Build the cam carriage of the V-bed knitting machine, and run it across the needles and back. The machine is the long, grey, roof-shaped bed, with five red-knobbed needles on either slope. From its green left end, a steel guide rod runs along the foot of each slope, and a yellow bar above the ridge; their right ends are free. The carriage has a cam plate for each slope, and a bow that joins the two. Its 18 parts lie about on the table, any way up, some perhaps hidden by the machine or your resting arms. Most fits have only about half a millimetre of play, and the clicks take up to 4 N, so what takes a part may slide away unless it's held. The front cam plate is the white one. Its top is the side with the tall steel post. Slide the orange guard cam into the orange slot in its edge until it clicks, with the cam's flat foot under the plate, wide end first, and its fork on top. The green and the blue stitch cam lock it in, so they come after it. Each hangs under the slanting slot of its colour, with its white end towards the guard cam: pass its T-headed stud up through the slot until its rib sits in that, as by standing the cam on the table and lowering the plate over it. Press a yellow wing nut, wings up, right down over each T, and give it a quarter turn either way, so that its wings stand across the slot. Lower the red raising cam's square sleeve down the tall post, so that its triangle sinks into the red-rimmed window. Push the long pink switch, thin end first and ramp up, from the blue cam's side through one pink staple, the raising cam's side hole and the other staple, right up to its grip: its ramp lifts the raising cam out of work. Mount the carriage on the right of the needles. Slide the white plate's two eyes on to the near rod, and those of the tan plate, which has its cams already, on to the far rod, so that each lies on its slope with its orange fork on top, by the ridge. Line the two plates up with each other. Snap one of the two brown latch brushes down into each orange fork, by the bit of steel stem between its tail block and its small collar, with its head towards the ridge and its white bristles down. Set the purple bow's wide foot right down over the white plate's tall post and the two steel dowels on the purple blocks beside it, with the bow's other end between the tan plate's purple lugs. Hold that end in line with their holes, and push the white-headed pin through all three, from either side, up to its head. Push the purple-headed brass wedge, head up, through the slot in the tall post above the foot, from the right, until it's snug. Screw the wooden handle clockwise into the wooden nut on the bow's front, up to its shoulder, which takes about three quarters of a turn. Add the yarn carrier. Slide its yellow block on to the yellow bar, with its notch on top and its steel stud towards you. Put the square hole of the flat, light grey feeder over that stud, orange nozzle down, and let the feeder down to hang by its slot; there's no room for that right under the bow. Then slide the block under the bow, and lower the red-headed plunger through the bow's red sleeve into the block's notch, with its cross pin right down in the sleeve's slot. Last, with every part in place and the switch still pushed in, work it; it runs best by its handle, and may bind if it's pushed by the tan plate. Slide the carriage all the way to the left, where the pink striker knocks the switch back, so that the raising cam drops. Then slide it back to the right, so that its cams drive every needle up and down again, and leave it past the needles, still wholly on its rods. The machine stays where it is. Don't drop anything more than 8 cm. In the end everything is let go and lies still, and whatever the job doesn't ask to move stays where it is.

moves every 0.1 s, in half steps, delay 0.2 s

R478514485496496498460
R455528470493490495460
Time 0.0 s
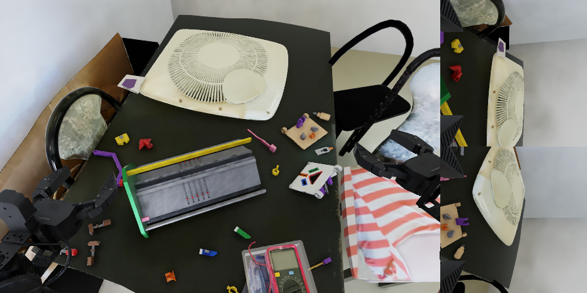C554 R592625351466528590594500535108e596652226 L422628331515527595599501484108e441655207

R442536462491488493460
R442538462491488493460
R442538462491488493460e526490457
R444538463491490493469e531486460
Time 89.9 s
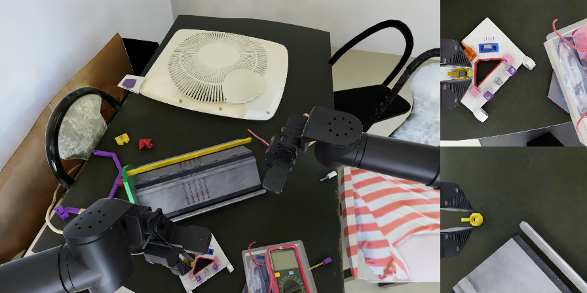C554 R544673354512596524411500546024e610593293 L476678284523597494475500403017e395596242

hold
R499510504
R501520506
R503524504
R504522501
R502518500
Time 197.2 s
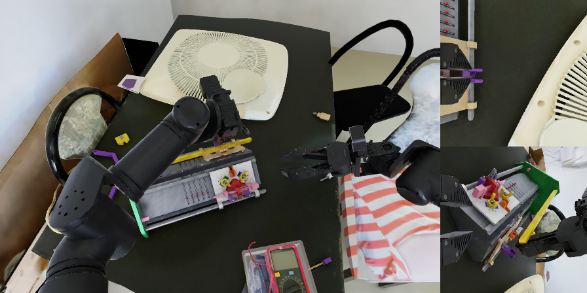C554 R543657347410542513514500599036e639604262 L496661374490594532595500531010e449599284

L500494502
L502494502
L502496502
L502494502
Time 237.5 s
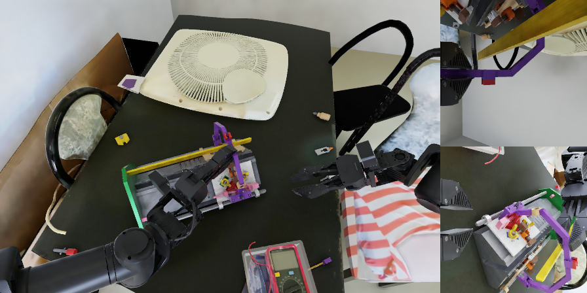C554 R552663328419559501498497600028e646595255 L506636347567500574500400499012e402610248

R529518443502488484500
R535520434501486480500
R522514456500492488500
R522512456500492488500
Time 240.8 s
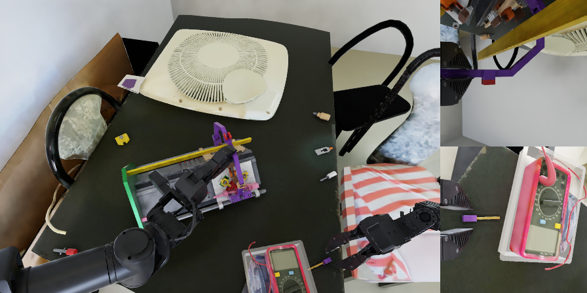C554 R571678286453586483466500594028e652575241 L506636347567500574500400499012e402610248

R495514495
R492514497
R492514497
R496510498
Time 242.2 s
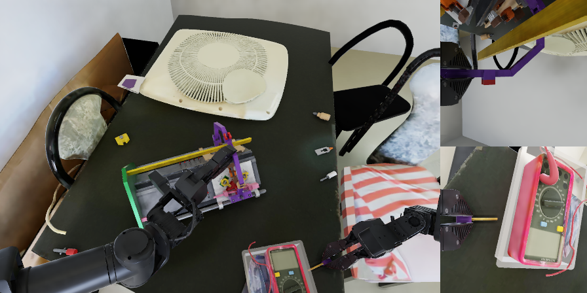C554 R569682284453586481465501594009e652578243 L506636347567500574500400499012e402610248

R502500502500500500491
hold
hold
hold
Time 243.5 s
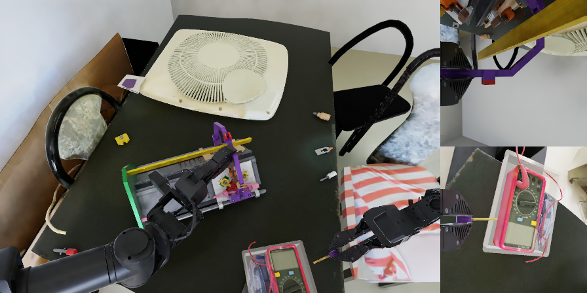C554 R566656287452586485465497594010e652567236 L506636347567500574501400499012e402610248

R467398540524500505491
R458400547525500507491e497484492
R446414558527500509491
R441426565527502507491
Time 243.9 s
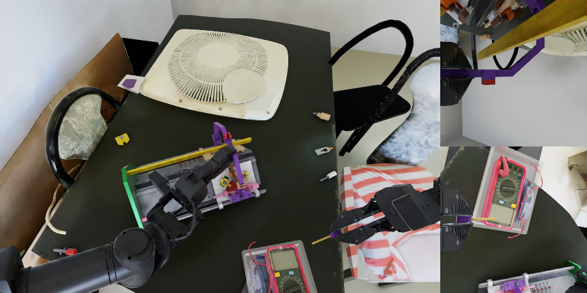C554 R560638294448585496466484593010e652564234 L506636347567500574501400499012e402610248

R436454558525500509491
R439472553523498509491
R443488549521500509491
R446504548521500509491
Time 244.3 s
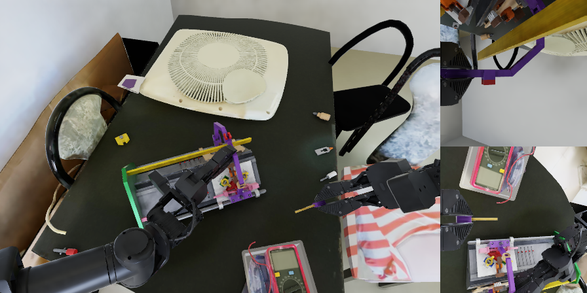C554 R549628307444582512469466589010e652570240 L506636347567500574501400499012e402610248

R448524542519498508491
R449534540517500508491
R455546535515500506491
R460554529513500506491
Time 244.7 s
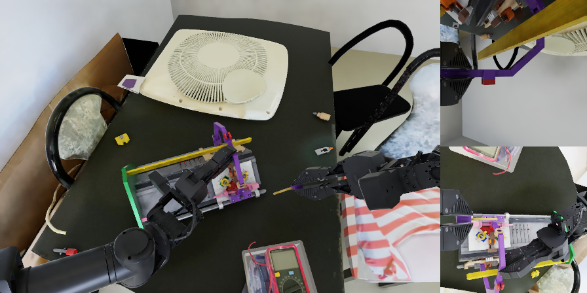C554 R538632319439575526472449581010e649582250 L506636347567500574501400499012e402610248

R464560526513500508491
R478540511507500505491
R485546506506500503491
R482554516512500503491
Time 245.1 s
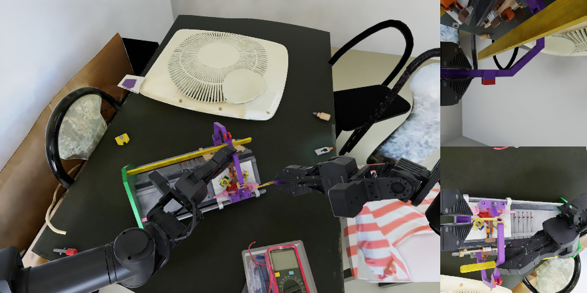C554 R533641323437571532474442577010e647591254 L506636347567500574501400499012e402610248

R478568511507500505491
R485548504503500504491
R492540501
R494536501
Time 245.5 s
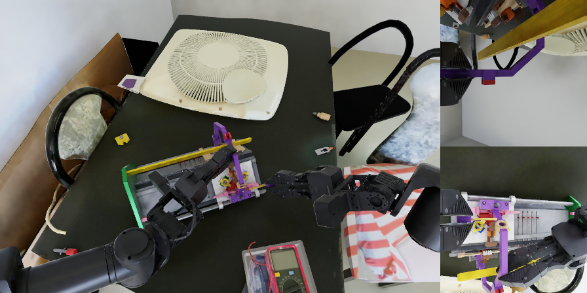C554 R530651327435566537476436573010e645597255 L506636347567500574501400499012e402610248

R494536501
R494528501e492526497
R496522501e494524497
R496518499
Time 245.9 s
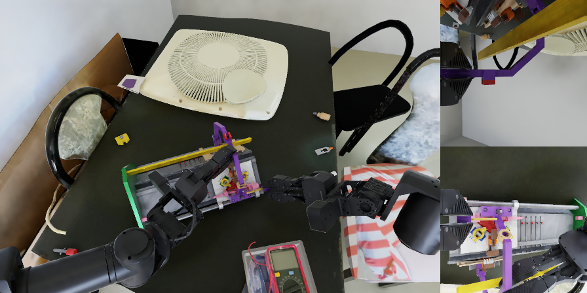C554 R529657328435566537476436573010e644601255 L506636347567500574501400499012e402610248

R498514500
R496512501
R496514501
R496514499
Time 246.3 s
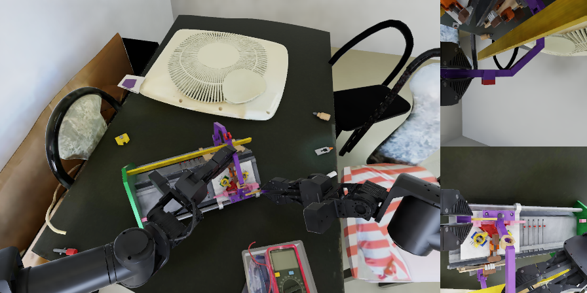C554 R529661328435566537476436573010e643604255 L506636347567500574501400499012e402610248

R498508500
hold
hold
hold
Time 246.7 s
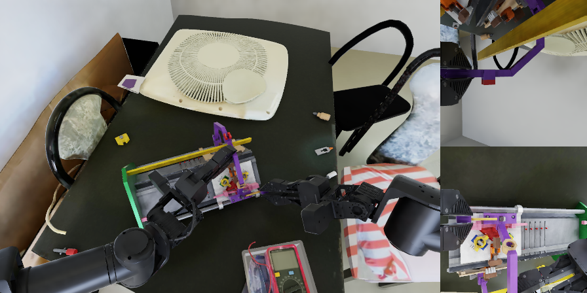C554 R528663328435566537476436573010e643605255 L506636347567500574501400499012e402610248

hold
R496498498
R492498497502500500491
R490500497
R491500495
R493500495
R493500495
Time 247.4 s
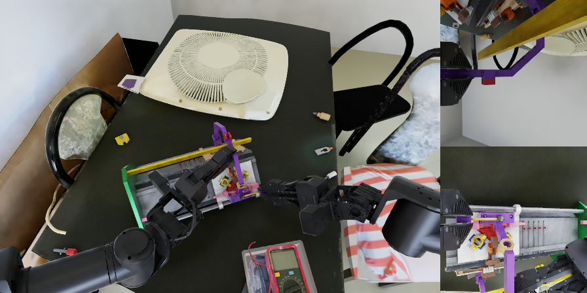C554 R527662328435566537476435572010e642606255 L506636347567500574501400499012e402610248

R492500497
R496498498
hold
hold
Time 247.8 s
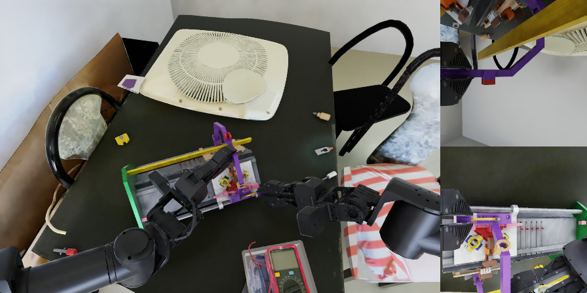C554 R526662327435566537476435572010e642607256 L506636347567500574501400499012e402610248

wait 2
R498502502
R494504501
R484502496
R481500494
R475498491500498502491
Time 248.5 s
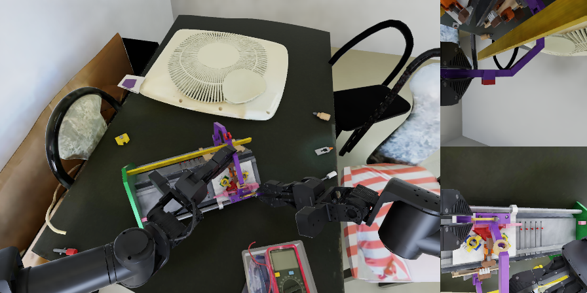C554 R525663327435566538476435573010e641608256 L506636347567500574501400499012e402610248

R475498491
R479498489
R479496487500496502491
R480494485499496504491
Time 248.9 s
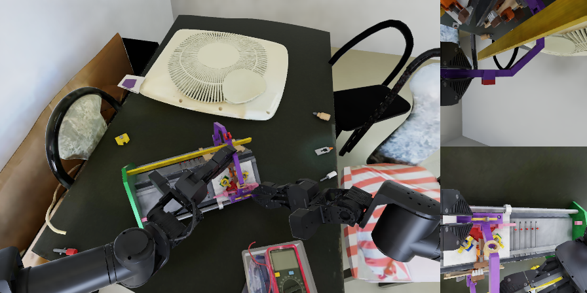C554 R521663326435566537476435572010e639611257 L506636347567500574501400499012e402610248

R478492483499496504491
R478492483499494504491
R474490481499494504491
R472490478499494504491
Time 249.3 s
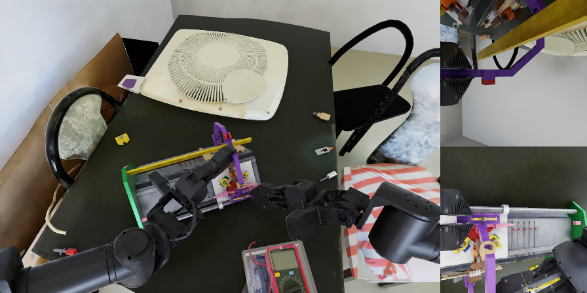C554 R520663325434566537476435572010e638612258 L506637347567500574501400499012e402610248

R473488476499494506491
R475488477499494506491
R476490479499494506491
R476490479499492504491
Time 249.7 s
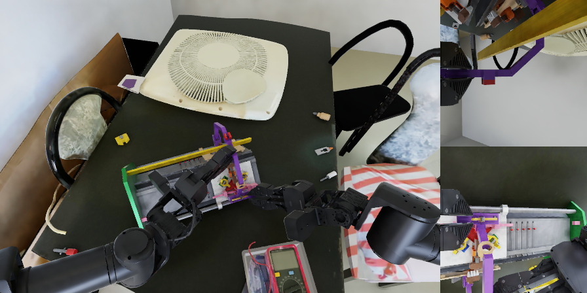C554 R519663325434565537477435572010e638612258 L506637347567500574501400499012e402610248

R476488479499492504491
R478488479499494504491
R478490479499494506491
R476490479499494506491
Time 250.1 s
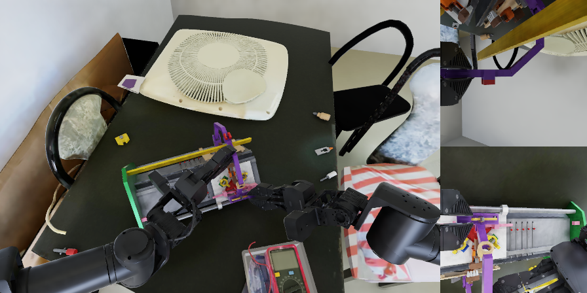C554 R519663325434566537476435572010e638612258 L506637347567500574501400499012e402610248

R478490479499492506491
R478488479499492504491
R478488479498494504491
R478490479498494504491
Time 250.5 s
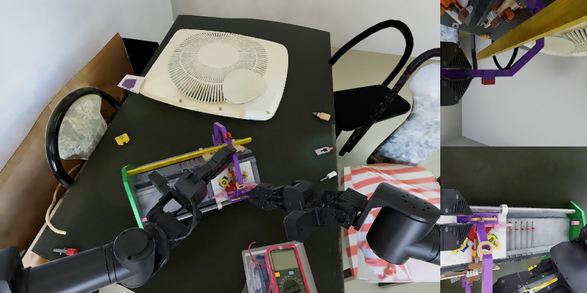C554 R519663325434565537476435572010e638612258 L506637347567500574501400499012e402610248

R478490479499494506491
R478490479499494506491
R478490479499494504491
R478488479499494504491
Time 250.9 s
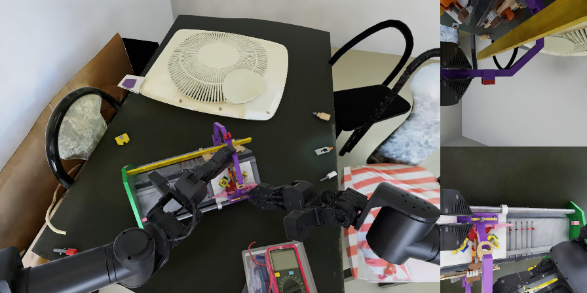C554 R519663325434565537476435572010e638612258 L506637347567500574501400499012e402610248

R478488479499494504491
R478490479499494504491
R478490479499494504491
R484492484499494504514
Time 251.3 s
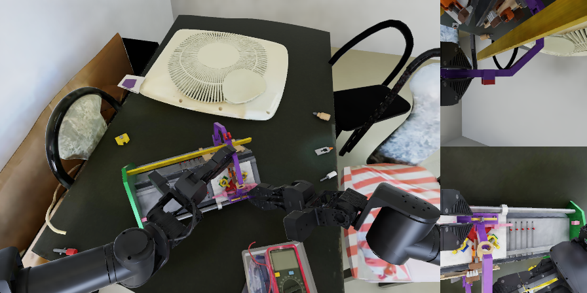C554 R519663325434565537476435572010e638612258 L506637347567500574501400499012e402610248

R487494488500496502513
R493496493500498502510
R507504507
R509504509500502498500
R509504509
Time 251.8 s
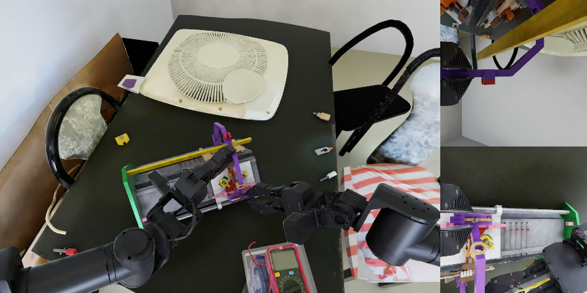C554 R517662324433565536476435572020e638612258 L506637347567500574501400499012e402610248

R503502504
hold
hold
hold
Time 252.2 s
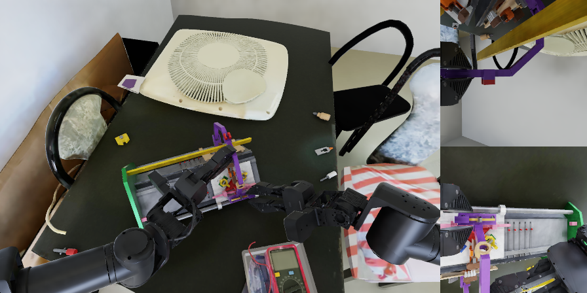C554 R519662324434565537476435572020e639610257 L506637347567500574501400499012e402610248

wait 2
R515488494
R528474487
R528462487
R522458487
R538478505495500493500
R560502522489500489500
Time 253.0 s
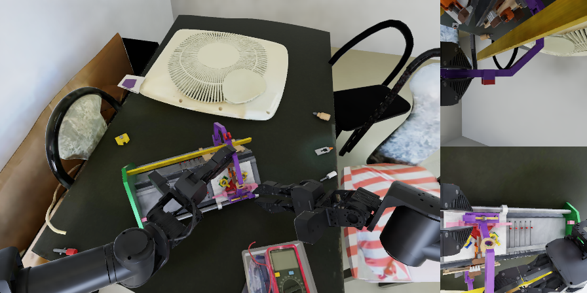C554 R524656322434566536475436573020e643605256 L506637347567500574501400499012e402610248

R557506529491500489500
R557510531489500489511
R559514530487500488511
R568516539488502486509
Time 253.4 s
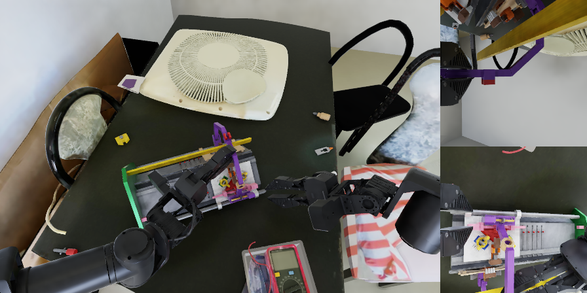C554 R533658325439573530470444577023e645600255 L506637347567500574501400499012e402610248

R545510526491500491500
R543508526493500493500
R553514527489500491500
R568516537486500486500
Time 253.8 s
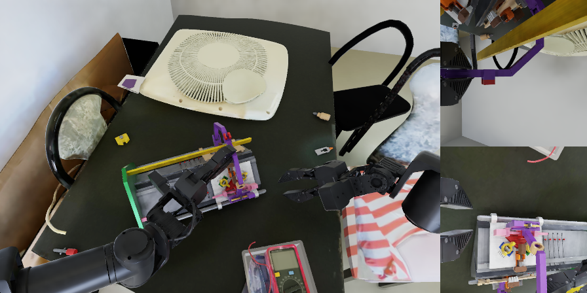C554 R546662331446581522465454582031e645598256 L506637347567500574501400499012e402610248

R541508525491500491500
R539508527493500493500
R551514525489498491500
R566518535488500486500
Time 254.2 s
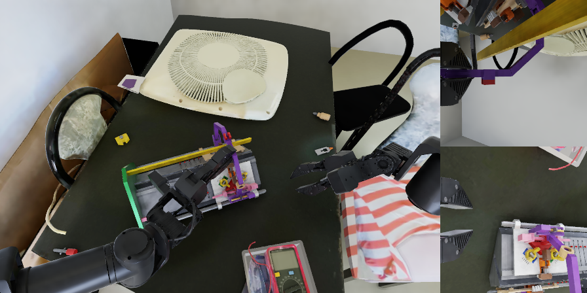C554 R556664336452587515461464585031e644599258 L506637347567500574501400499012e402610248

R539510523491500491500e488518513
R537510525491500493500e486520514
R549516526489500491500
R564518534487502488500
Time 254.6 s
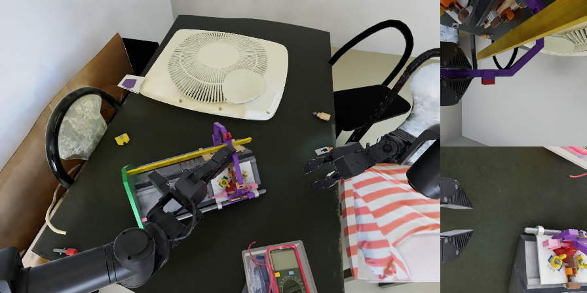C554 R567668340459591507458474587031e641601261 L506637347567500574501400499012e402610248

R539510523491500493500
R539510525491500493500
R551516527487498488500
R559518532487500488500
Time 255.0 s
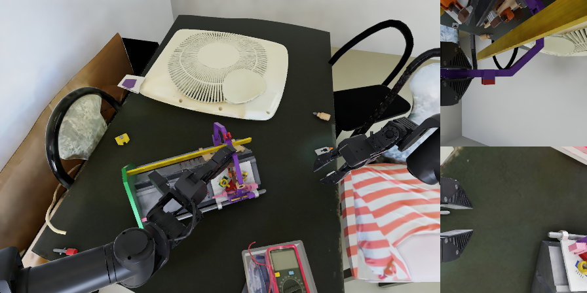C554 R578671345466594500456485589031e637604266 L506637347567500574501400499012e402610248

R537510525493500493500
R532508520493500493500
R530510516493498493500
R528508518495500495500
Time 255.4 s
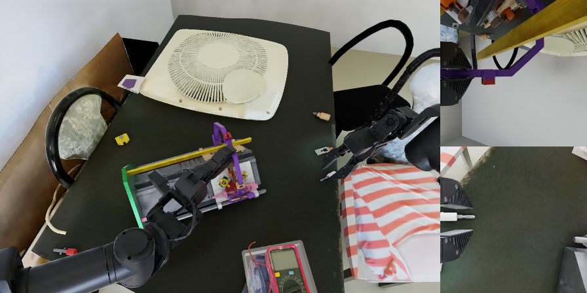C554 R586673349472596494455493589031e633605270 L506637347567500574501400499012e402610248

R522506515495500495500
R517506510
R511504509496500498500
R513504506e492486515
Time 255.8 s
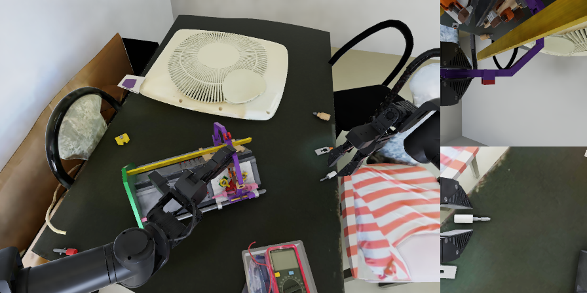C554 R591675352476596490455498589031e630605275 L506637347567500574501400499012e402610248

R509504507498498498500e494482515
R517504506497498496500
R515502508
R505502505
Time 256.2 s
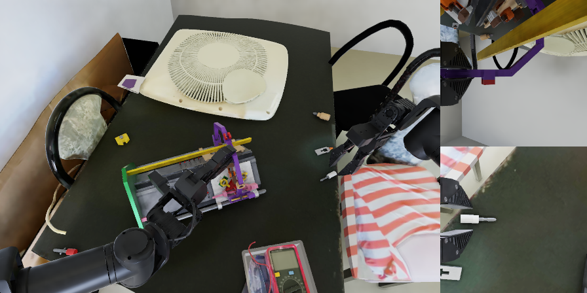C554 R594675353478597488455501589031e628603277 L506637347567500574501400499012e402610248

hold
hold
hold
hold
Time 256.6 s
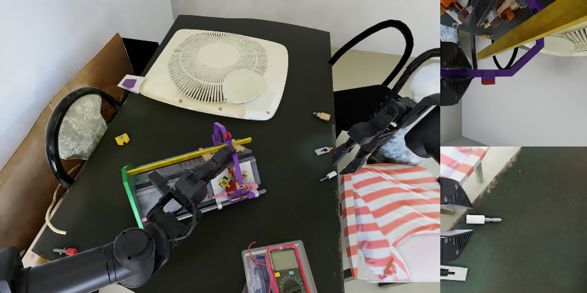C554 R594676354478597488455501589031e628603277 L506637347567500574501400499012e402610248

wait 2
R494512497500504498500
R493520495500506498500
R493522491498506498500
R499518494
R499516496
R498516498
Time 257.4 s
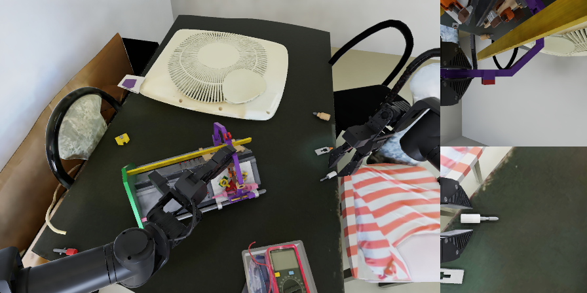C554 R593679353479597488458502591031e628604277 L506637347567500574501400499012e402610248

R496516498e502494500
R496516498e504492501
R502512498
R502506498
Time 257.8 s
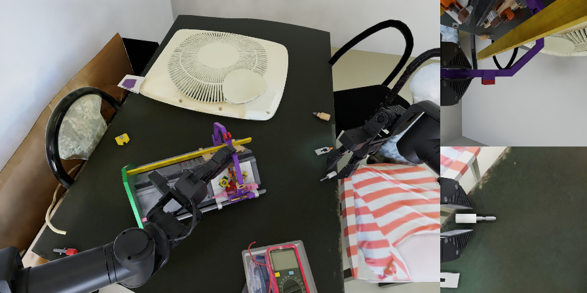C554 R592682352479597488458502591031e627604277 L506637347567500574501400499012e402610248

hold
hold
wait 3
R502502500500500500468
R504502501502502500468
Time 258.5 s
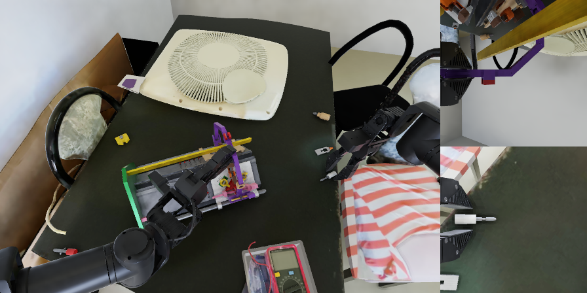C554 R592683352479597488458502591031e628604277 L506637347567500574501400499012e402610248

R504502501502502500477
R504500499500500500487
R502500498500500500487
R502500500500500500487
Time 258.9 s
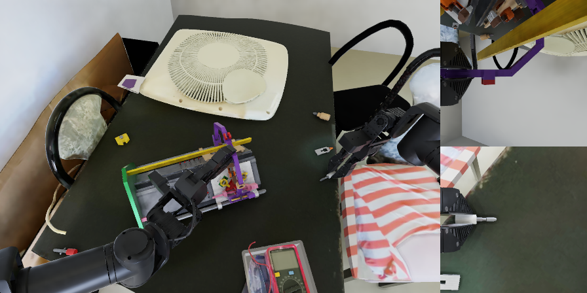C554 R592683352478597489458501591013e628604276 L506637347567500574501400499012e402610248

R500502500
R500502500
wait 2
R500480500
R500460500
R472432515504500502490
R442414529508502503490
R427428533509502505490
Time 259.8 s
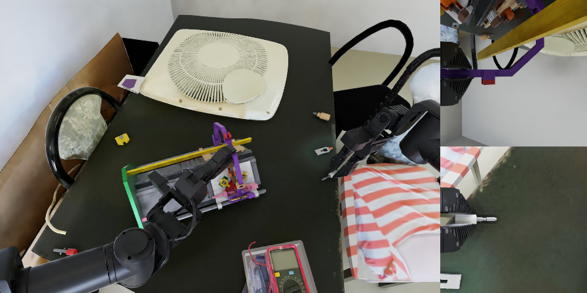C554 R590675353478597489459501591013e629602277 L506637347567500574501400499012e402610248

R428450529511500505490
R432466526509502505490
R453474518508500503490
R451478520506500503490
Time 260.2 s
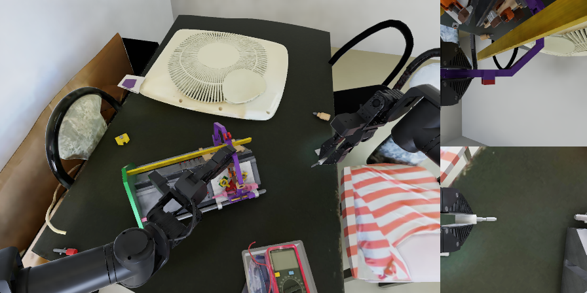C554 R578667358475597495461495592013e627601279 L506637347567500574501400499012e402610248

R442480527508502503490
R426478531510502503490e473492525
R451484518506500503490e482490518
R451486518504500502490
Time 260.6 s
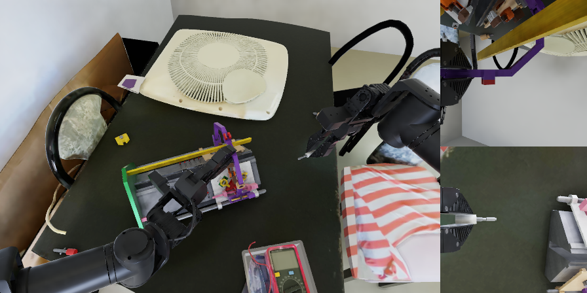C554 R567663363473596500463489592013e623601282 L506637347567500574501400499012e402610248

R440488525506502503490
R424486529508502503490
R451488518
R451492518506500503490
